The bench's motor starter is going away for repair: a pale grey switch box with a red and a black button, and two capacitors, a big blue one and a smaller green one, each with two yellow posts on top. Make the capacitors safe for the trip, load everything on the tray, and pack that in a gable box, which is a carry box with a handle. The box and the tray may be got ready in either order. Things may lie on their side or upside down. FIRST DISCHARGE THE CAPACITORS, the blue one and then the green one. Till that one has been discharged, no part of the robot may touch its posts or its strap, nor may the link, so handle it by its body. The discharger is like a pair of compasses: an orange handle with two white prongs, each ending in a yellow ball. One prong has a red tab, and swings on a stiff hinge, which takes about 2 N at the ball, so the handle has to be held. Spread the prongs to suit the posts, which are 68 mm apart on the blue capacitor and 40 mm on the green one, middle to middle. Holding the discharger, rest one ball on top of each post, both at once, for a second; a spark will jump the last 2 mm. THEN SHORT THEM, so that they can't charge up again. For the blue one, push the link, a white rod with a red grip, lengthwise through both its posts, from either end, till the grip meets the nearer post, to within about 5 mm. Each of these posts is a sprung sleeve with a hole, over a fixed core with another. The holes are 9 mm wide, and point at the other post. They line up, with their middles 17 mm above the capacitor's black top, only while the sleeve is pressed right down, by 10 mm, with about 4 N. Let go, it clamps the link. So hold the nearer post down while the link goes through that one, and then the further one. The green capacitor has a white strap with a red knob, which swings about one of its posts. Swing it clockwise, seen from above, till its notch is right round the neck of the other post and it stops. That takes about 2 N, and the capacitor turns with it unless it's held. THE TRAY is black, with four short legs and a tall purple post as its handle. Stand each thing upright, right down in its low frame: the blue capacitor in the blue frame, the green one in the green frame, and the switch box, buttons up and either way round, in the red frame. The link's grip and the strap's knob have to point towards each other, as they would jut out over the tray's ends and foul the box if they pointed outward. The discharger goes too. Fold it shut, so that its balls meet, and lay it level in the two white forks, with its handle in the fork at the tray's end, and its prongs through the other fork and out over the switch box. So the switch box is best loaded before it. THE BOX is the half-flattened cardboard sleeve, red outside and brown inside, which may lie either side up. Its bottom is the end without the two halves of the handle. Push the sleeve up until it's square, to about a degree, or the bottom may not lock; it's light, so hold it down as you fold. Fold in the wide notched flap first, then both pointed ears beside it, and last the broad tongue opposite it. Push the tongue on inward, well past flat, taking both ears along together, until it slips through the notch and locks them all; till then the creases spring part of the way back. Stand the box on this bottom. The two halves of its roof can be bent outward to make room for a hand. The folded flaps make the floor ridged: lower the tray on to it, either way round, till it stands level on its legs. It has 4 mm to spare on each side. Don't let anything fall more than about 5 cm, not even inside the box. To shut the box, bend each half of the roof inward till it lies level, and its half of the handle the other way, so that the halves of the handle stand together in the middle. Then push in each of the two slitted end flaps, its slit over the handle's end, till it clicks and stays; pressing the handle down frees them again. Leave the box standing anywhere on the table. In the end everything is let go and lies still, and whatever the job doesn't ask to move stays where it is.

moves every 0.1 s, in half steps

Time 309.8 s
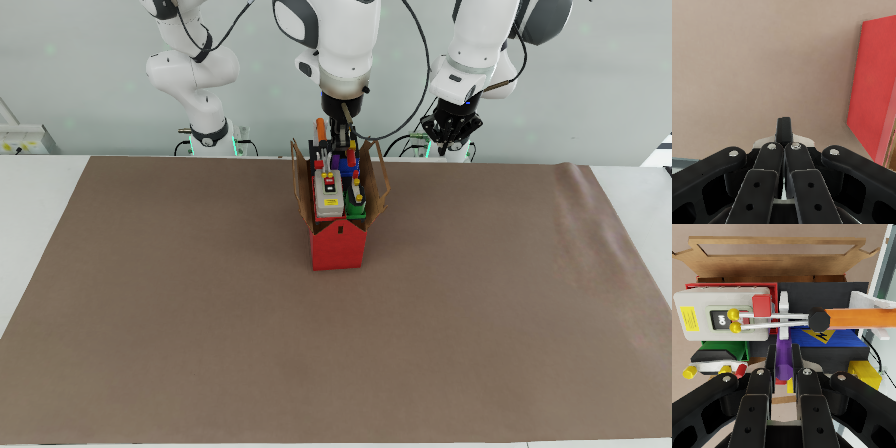C553 R505646410498599513490487599016e422594483 L562648413500600500401500487000e605587524

R496512492
R496512492
R498518494
R500524496
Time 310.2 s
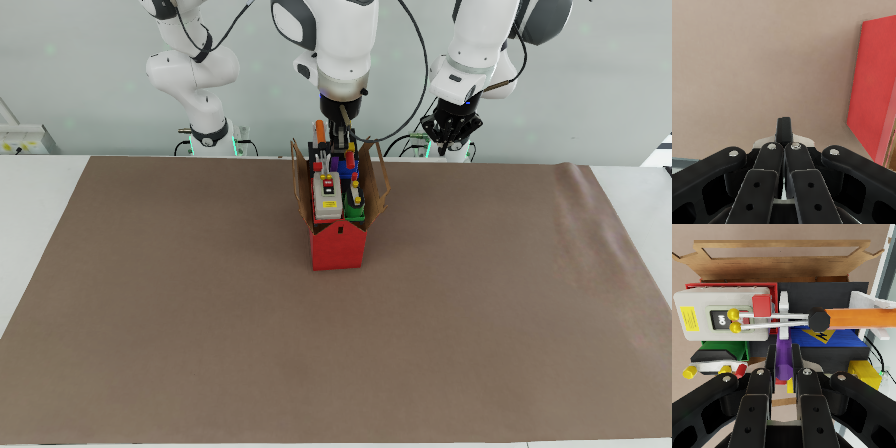C553 R504646409498599513491487599016e422594483 L562648413500600500401500487000e605587524

R500530498
R500532500
R498532500
R496532502
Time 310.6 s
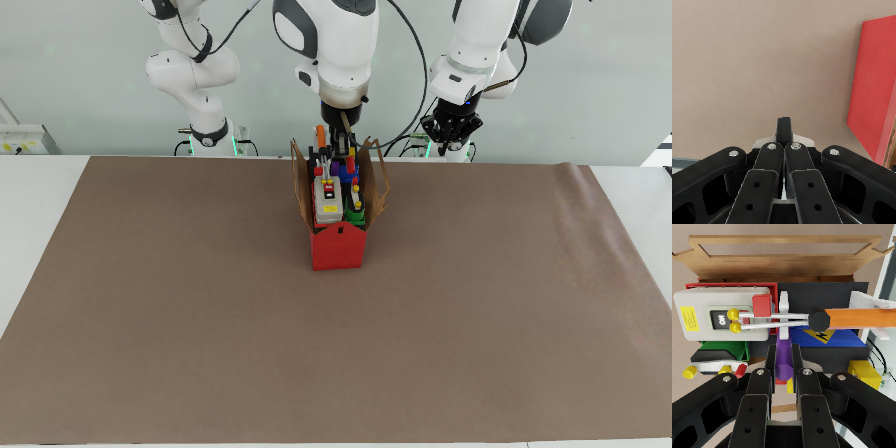C553 R505649409498599513490487599016e422594483 L562648413500600500401500487000e605587524

R496532506494498496490
R494532512490498494490
R492532518486498494490
R485528526484498496490
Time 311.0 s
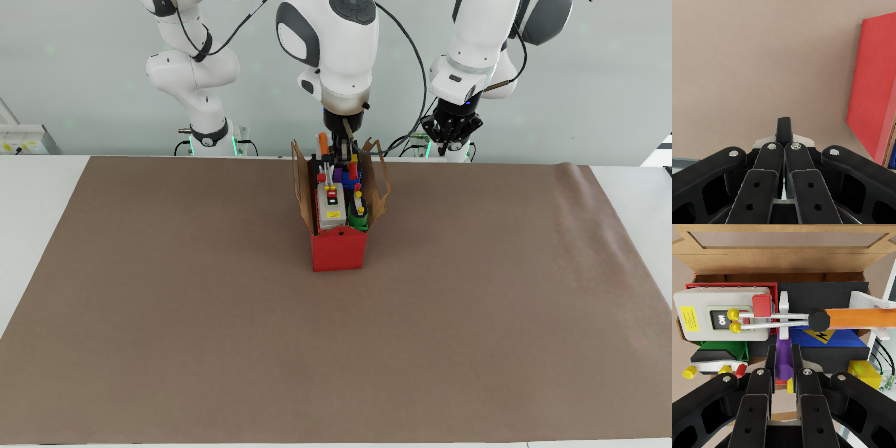C553 R506654408499599510490490599016e421594485 L562648413500600500401500487000e605587524

R481520526488498496490
R477518526488498496490
R480518524488498496490
R482520522488498496490
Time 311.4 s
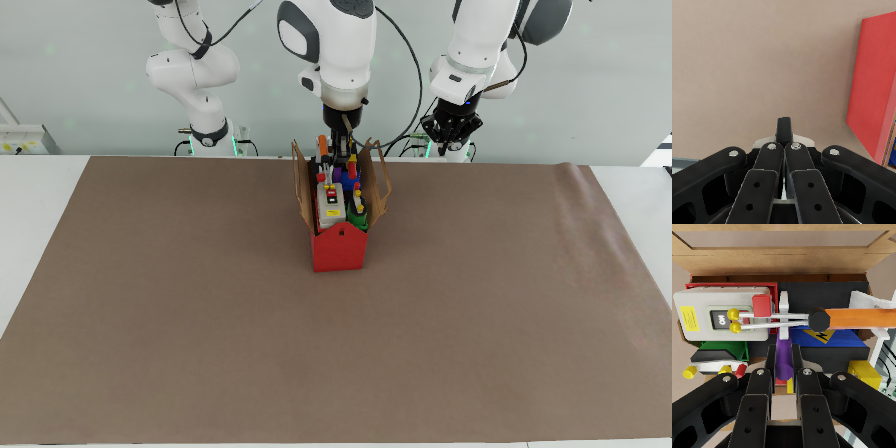C553 R506656411499600504489496599016e420591491 L562648413500600500401500487000e605587524

R482522518490498496490
R482524516492498496490
R484524514494500496490
R484520510496500496490
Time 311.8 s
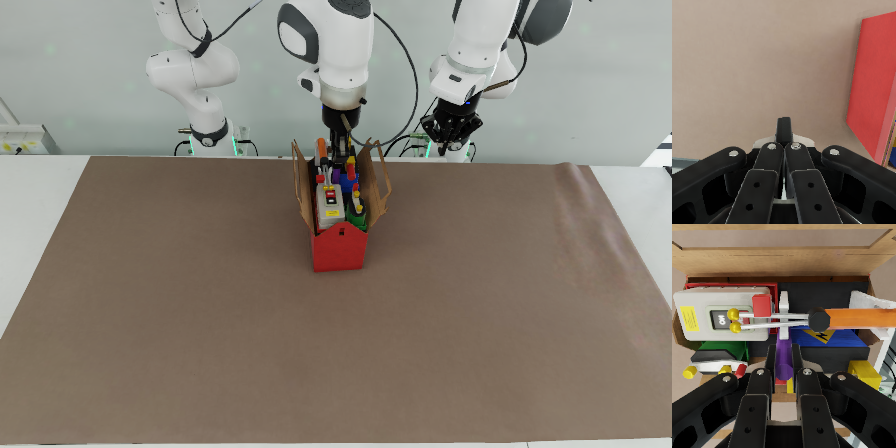C553 R506659413499600501489499599016e419590494 L562648413500600500401500487000e605587524

R484514508
R486508506
R486504506
R486502506498500494490
R486502506
R486502506
R488504508
